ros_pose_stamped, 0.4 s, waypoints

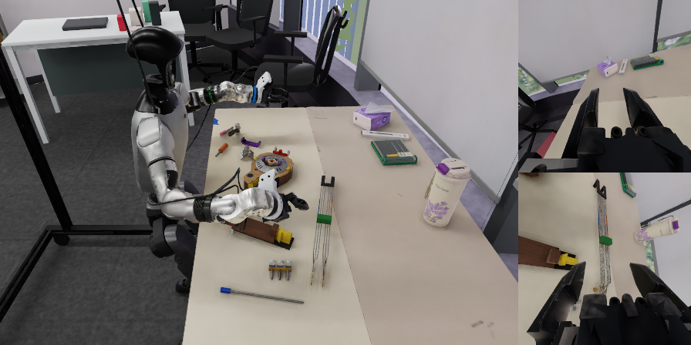R 357 -264 135, 62 48 -62, 76 -18 62, 66. L 373 333 175, 97 20 -15, 15 -95 -29, 35. Camera 257 -963 768, 1 81 -59, 100 -2 0
right_pose: {position: {x: 0.3571, y: -0.2644, z: 0.1354}, orientation: {x: 0.633, y: 0.638, z: 0.434, w: 0.055}}
right_gripper: {position: 0.0658}
left_pose: {position: {x: 0.3731, y: 0.3334, z: 0.1749}, orientation: {x: -0.756, y: 0.036, z: -0.634, w: 0.159}}
left_gripper: {position: 0.0350}

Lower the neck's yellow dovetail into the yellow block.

right_pose: {position: {x: 0.3312, y: -0.2585, z: 0.1196}, orientation: {x: 0.568, y: 0.753, z: 0.331, w: 0.041}}
right_gripper: {position: 0.0663}
left_pose: {position: {x: 0.3731, y: 0.3338, z: 0.1753}, orientation: {x: -0.756, y: 0.036, z: -0.634, w: 0.160}}
left_gripper: {position: 0.0362}
